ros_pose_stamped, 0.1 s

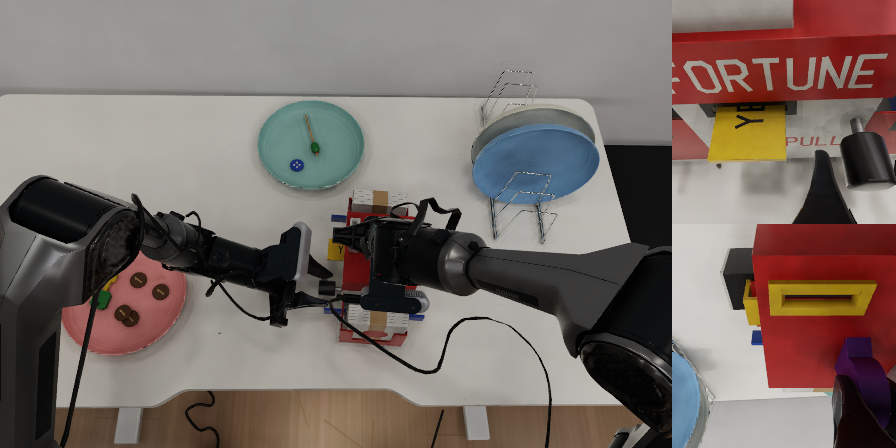R 326 -85 157, 50 -3 -86, 8 100 1, 14. L 278 2 63, -5 -81 -59, -100 8 -1, 40. Camera -2 1 854, 44 -2 -90, -1 -100 2
right_pose: {position: {x: 0.3259, y: -0.0849, z: 0.1568}, orientation: {x: 0.040, y: 0.964, z: -0.003, w: 0.262}}
right_gripper: {position: 0.0139}
left_pose: {position: {x: 0.2780, y: 0.0025, z: 0.0629}, orientation: {x: 0.603, y: -0.657, z: 0.312, w: 0.328}}
left_gripper: {position: 0.0403}

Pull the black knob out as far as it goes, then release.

right_pose: {position: {x: 0.3259, y: -0.0850, z: 0.1568}, orientation: {x: 0.040, y: 0.964, z: -0.003, w: 0.262}}
right_gripper: {position: 0.0000}
left_pose: {position: {x: 0.2771, y: 0.0006, z: 0.0655}, orientation: {x: 0.605, y: -0.650, z: 0.314, w: 0.336}}
left_gripper: {position: 0.0398}
